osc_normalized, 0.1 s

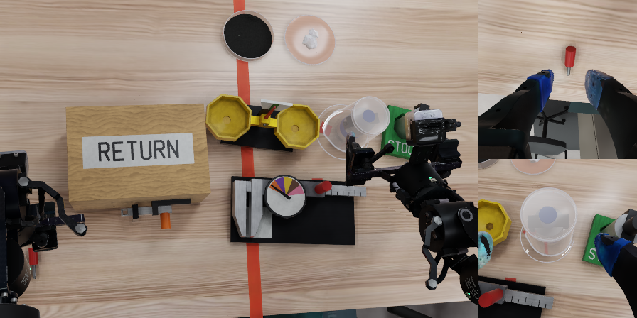R 345 -170 120, 75 8 -66, 11 -99 0, 89. L 202 334 58, -17 0 -98, 11 -99 -2, 29. Camera 152 207 873, 20 -20 -96, -4 -98 20

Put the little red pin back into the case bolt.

[0.000, 0.000, 0.000, 0.000, 0.000, 0.000, -0.98, 0.004, -0.010, -0.005, -0.011, -0.003, -0.007, 0.34]
